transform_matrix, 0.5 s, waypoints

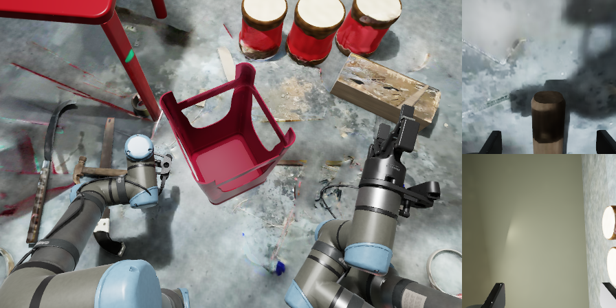R 445 -355 536, 94 -35 6, 6 -2 -100, 88. L 461 310 52, 3 21 -98, -99 11 -1, 88. Camera 150 -4 1080, 36 0 -93, 0 -100 0
right matrix: -0.349 0.056 0.935 0.445 -0.937 -0.017 -0.349 -0.355 -0.003 -0.998 0.058 0.536; gripper: 0.088
left matrix: -0.111 -0.993 0.029 0.461 -0.972 0.115 0.205 0.310 -0.207 -0.006 -0.978 0.052; gripper: 0.088

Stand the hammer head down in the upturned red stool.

right matrix: -0.351 0.056 0.935 0.445 -0.936 -0.018 -0.350 -0.355 -0.003 -0.998 0.058 0.536
left matrix: -0.111 -0.993 0.028 0.461 -0.972 0.114 0.204 0.312 -0.206 -0.004 -0.979 0.045
